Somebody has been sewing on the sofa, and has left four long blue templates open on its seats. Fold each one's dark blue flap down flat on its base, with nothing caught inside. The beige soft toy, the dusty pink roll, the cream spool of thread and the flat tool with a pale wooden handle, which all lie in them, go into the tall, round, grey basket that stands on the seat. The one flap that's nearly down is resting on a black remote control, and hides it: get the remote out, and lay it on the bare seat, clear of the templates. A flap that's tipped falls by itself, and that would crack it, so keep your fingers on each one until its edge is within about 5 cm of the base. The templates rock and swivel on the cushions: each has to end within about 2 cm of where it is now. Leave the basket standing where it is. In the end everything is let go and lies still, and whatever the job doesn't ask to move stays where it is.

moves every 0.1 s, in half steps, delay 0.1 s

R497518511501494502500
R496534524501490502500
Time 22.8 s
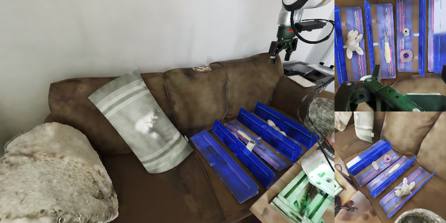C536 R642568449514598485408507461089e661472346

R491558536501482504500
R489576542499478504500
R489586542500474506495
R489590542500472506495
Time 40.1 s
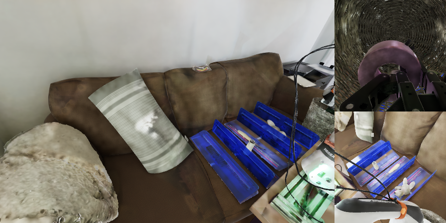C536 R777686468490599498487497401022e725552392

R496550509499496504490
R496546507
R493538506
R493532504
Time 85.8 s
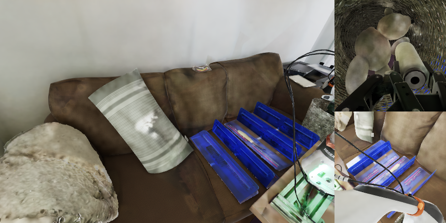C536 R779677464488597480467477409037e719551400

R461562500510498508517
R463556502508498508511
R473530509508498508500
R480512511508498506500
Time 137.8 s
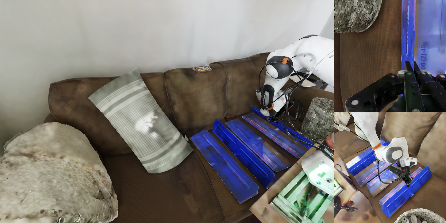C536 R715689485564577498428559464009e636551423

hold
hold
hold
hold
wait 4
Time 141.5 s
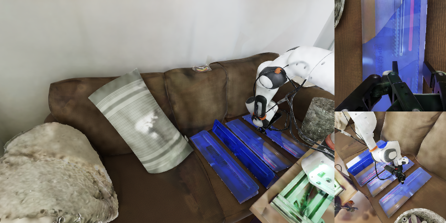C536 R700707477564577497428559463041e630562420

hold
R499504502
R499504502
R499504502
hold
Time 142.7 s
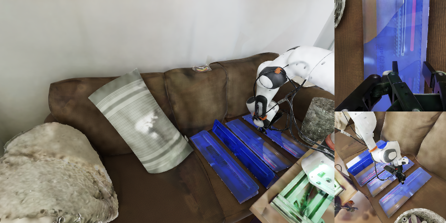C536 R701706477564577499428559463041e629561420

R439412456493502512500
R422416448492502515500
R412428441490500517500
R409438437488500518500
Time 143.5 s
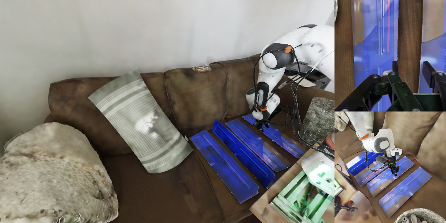C536 R682691466554584495422549462041e624539417

R417444444490500517500
R417444444490500517500
R417444446490500517500
R419444445490500517500
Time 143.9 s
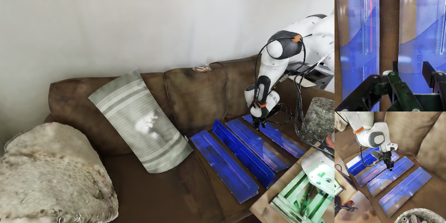C536 R670686460548587493418542460041e623529414

R419444445490502517500
R419444445490502517500
R421444445490502515500
R421444445488502516500
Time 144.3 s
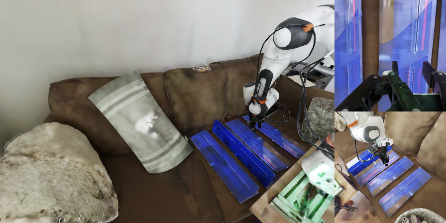C536 R658682454541591492415534459041e624520410

R423444444488502516500
R423442444488502516500
R423442446488502518500
R425442445490502517500
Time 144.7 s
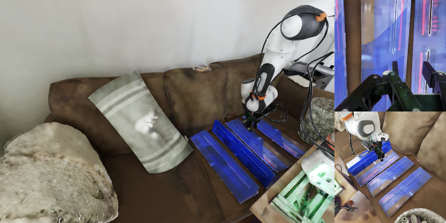C536 R646677447535593489413527458041e625513406

R426444447490502517500
R428444447490502515500
R426444447488502516500
R426444449488502516500
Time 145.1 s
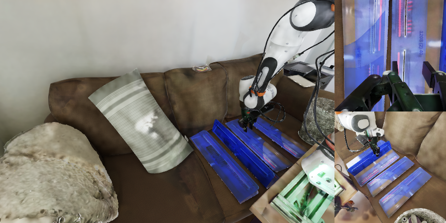C536 R635672440528595486412519458041e627506403

R426456449490502515500
R432468454490502515500
R448478462490502511500
R465494470492502508500
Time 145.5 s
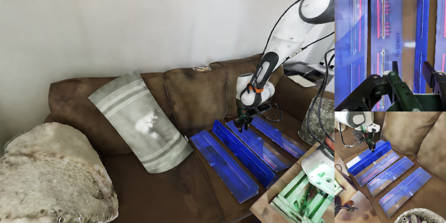C536 R623669434521596483410512458041e628502400

R479506477493500506500
R484512479493500506500
R486518485495500505500
R487520489495502505500
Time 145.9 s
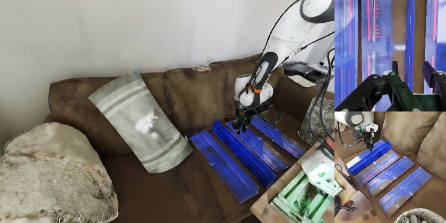C536 R619670430519596481410509457041e628502400

R490522492497502505500
R492520494
R495520495
R495520497
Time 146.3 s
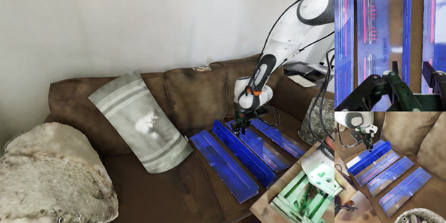C536 R618672428518596480410508457041e627504401

R495516497
R494512502
R493508504
R493504504
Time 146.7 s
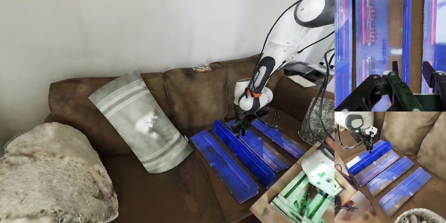C536 R619674427518596480410508457041e627506402

R491502506
R491502506
R493502506
R497502505
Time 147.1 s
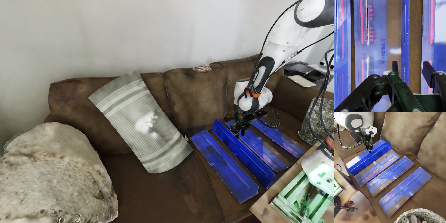C536 R618675427517597480410507458041e627506402

hold
hold
hold
hold
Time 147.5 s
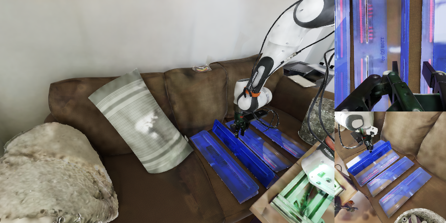C536 R618675428516597480409506458041e627506403

hold
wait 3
R502512499
R502526499
R503542497
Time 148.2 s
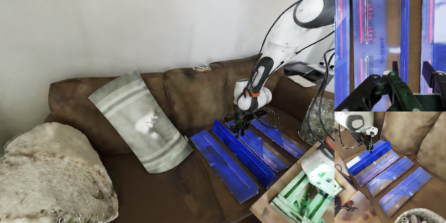C536 R618675428516597479410506458041e627507403

R503554497
R505560495
R505562495
R506556492
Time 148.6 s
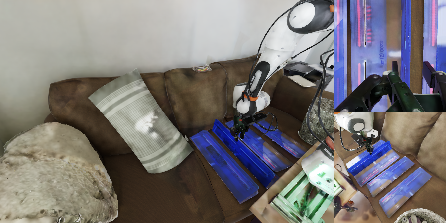C536 R619681426517596478410506458041e625512406

R508548492
R505532497504500501460
R503520503504500501460
R502508508504500501462
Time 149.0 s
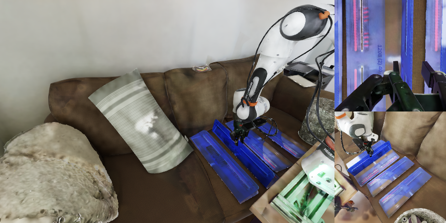C536 R620688424517596477410506457033e624517408

R501504510506500500472
R500502508506500500483
R502502506504500501493
R503502505
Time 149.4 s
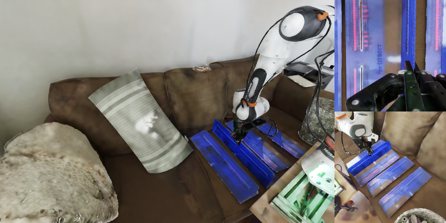C536 R620688424517596478410506458004e624518409

R503502503
hold
hold
R501502496
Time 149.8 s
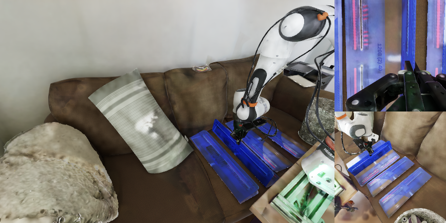C536 R620688425516596479410506458004e624518409

R501502496
R501502496
R510498499496500507496
R518494504492500517496
R525494508488500524496
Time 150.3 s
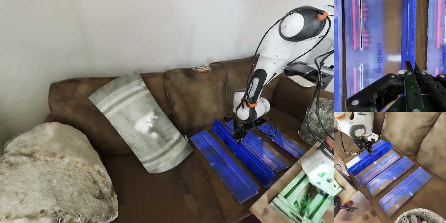C536 R620688425515597479410505458004e625518410

R530494513484500531496
R533498514482500534496
R531502515483498536496
R523506515483498536496
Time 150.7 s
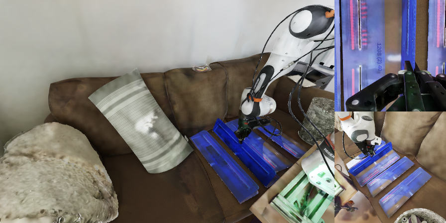C536 R625688427502596474409491459004e641518415

R515510517482496534496
R511512518482496534496
R509516518482496534496
R509518518481496536496
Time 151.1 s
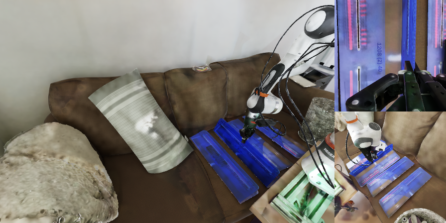C536 R630689429487594467412474460004e661521419

R509520518481496536496
R509520516483498536496
R506520513484498533496
R501516512487498528496
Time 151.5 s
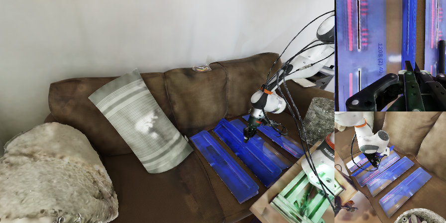C536 R634690431474588460418458462004e677527419

R500514508490498523496
R500512506491498521496
R501508504491500521496
R503506503491500521496
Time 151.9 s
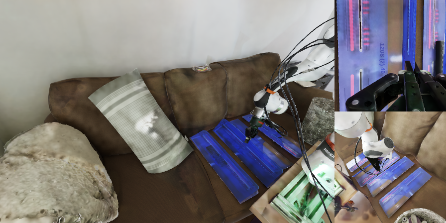C536 R636692432466583456422449463004e686532418

R501504504492500517496
R497500505495500512496
R493498506496500509496
R491496506496500507496
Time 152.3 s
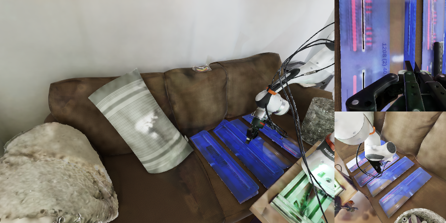C536 R637693432462580454425444465004e690535418

R489494507498500507496
R491494506498500507496
R493494506498500507496
R493494506498500507496
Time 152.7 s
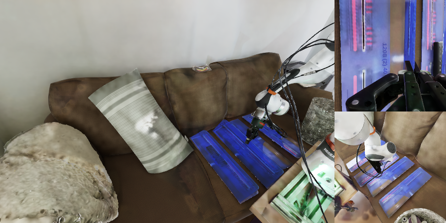C536 R637693431461580454425443465004e690536418

R493494506
R497494505
R499492504
R501492502
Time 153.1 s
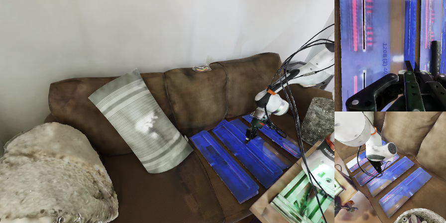C536 R636693432459578453427441465004e691537418

R501492502
R500494500
R501496498
R501496498
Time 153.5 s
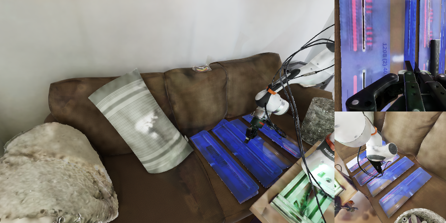C536 R636693432459578453427441466004e691537417

R501496498
R501496498
R501496498
R501496498
R501496498
R501496498
R501496498
R501496498
R501496498
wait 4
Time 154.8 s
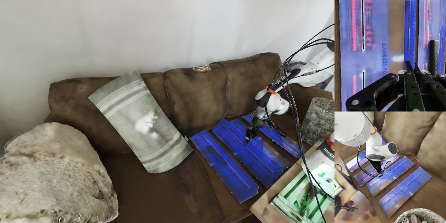C536 R636692432459578453427441465004e691536417

hold
hold
R502502501499500498514
R502502501499500498512
R502502501499500498512
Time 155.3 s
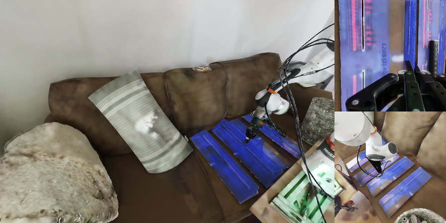C536 R636692432459578453427441465009e691536417

R504502501
R504504501
R504504499
R502502499
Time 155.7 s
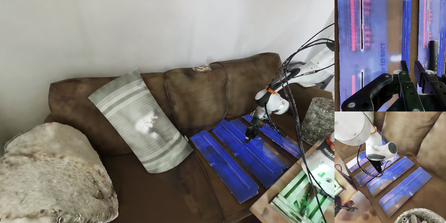C536 R636692432459578453427441465016e691536417

hold
hold
hold
hold
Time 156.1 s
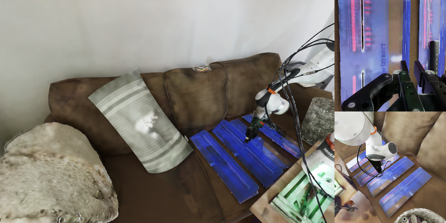C536 R636692432459578453427441465016e691536417

R504518507
R509534512
R519550518500500500508
R522564519501500502508
R522574519501500504513
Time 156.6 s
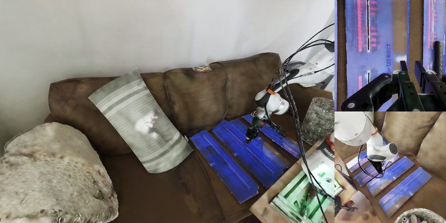C536 R639694433461579453426443466021e690537418

R522580519502500506507
R519584516502498506512
R516580514502498506506
R509570510502496506505
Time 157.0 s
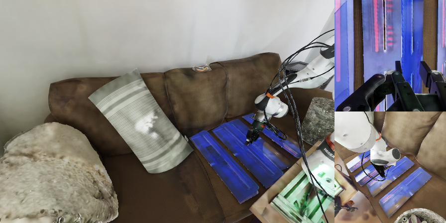C536 R643702436460579453425443467035e691544419

R513554509502496506500
R517542510501496504500
R519532509501496504500
R519526507501496504500
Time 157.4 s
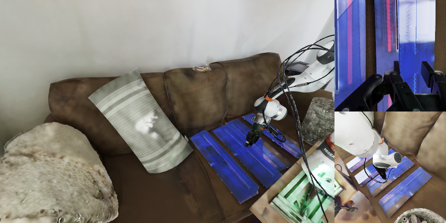C536 R645708437460579453425442468037e691550419

R516522506503496505505
R515520502503496505505
R517520502502496506500
R516518500502496506500
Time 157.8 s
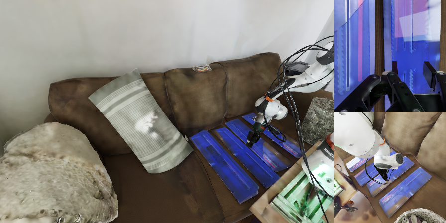C536 R648708439461579453425443467042e691551419

R513518501502496506500
R508518498502498506500
R503518495502498506500
R500520494502498506500
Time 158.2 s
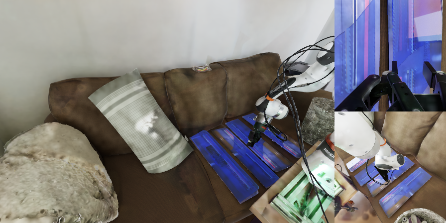C536 R650708440461579452425443467042e691551419

R500520494502498506500
R500520494502498506500
R499518496502498506500
R498512499
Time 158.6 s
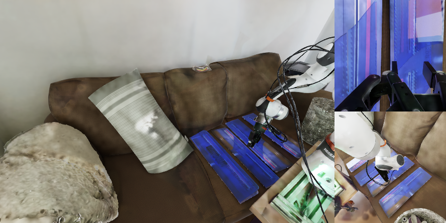C536 R651709439461578452426442466042e692552419

R494506502
R495500503
R495496503
R499494502
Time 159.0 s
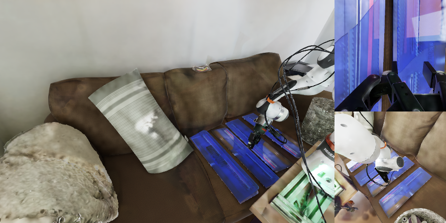C536 R650711439459578453427441466042e694554418

R500496500
R501496498
R503496497
R503498497
R503498497
R503498497
R501498498
R501498498
R503498497
R501498498
R501498498
R501496498
R501496498
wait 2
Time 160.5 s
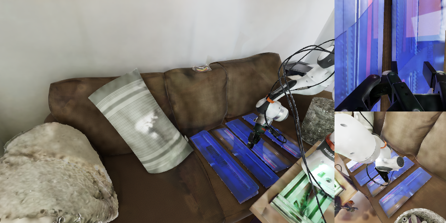C536 R650711439459578452427441466042e694554418

hold
hold
hold
hold
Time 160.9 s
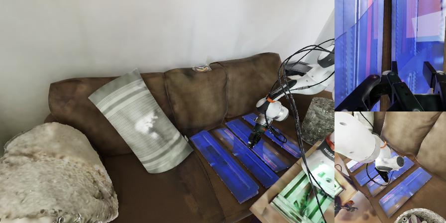C536 R650710439459578452427441465042e693553418

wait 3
R499480498
R499458496
R476444488
R454436481
R429448474
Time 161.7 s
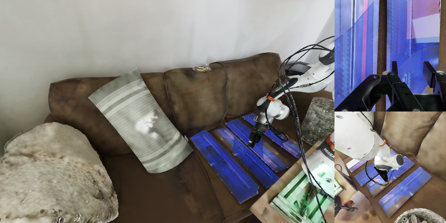C536 R649706437460578451427441465042e693550418

R415466469
R409482469501502504500
R407490469
R408494473
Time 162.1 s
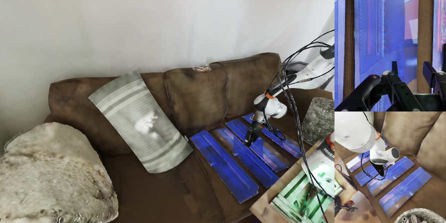C536 R638701432461577450428441465042e690544419

R411494476
R411494478
R412494480503504503500
R412494480501504504500
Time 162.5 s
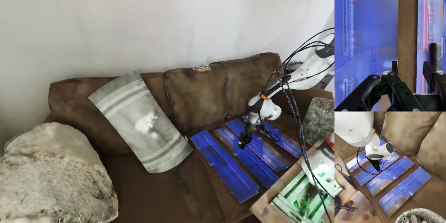C536 R625700426460577450428440465042e685544421

R417496483501504504500
R433498491503504503500
R441500495503506505500
R448502497503506505500
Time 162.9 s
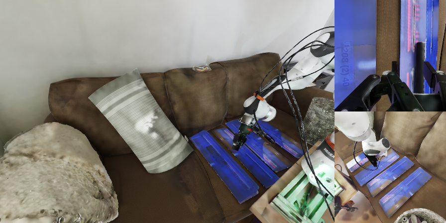C536 R615699422461577449428440464042e681544422

R452502500502506506500
R457502501501506504500
R460504505501506504500
R460506506503506503500
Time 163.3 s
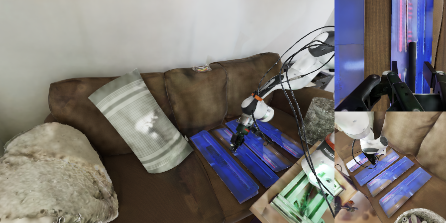C536 R611698420461576449429440464042e678544423

R462506506503506505500
R462506506502506506500
R462506504502508506500
R467506507502508506500
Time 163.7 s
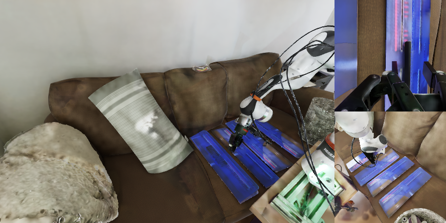C536 R608698419461577449429440464042e677544423

R472508510502508506500
R474508511503506505500
R476508513503506503500e497514503
R476508513503506503500
